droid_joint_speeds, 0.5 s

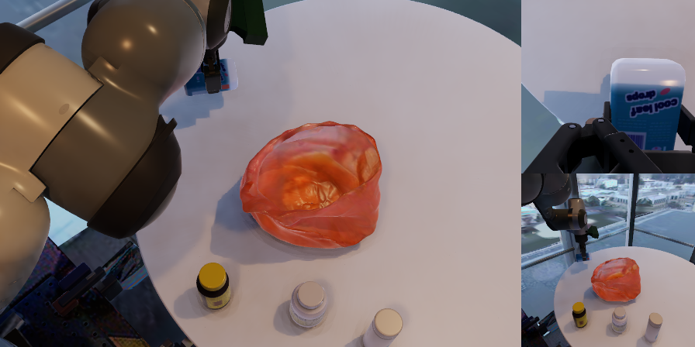R joints -25 39 46 -108 -38 132 -102, 603 195 79, 2 1 -100, -57 -82 -2, 60. Camera 160 -379 995, 34 34 -87, 71 -71 0

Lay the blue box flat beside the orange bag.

[0.02, -0.01, -0.02, 0.01, 0.03, -0.01, -0.01, 0.78]
